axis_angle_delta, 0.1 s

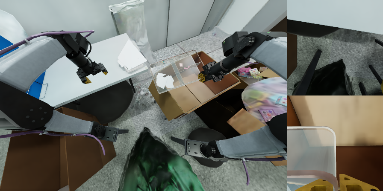R 380 -264 140, 12 20 -97, -88 -43 -20, 2. L 317 370 156, 9 9 -99, 67 -74 -1, 92. Camera 57 11 559, 38 11 -92, 14 -99 -6

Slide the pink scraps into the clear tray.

right position: 2.0 -6.5 -1.0; rotation: 0.18 0.86 0.47 5.3; gripper: 0.0
left position: 0.0 0.0 0.0; rotation: -0.19 0.93 0.33 0.1; gripper: 9.3
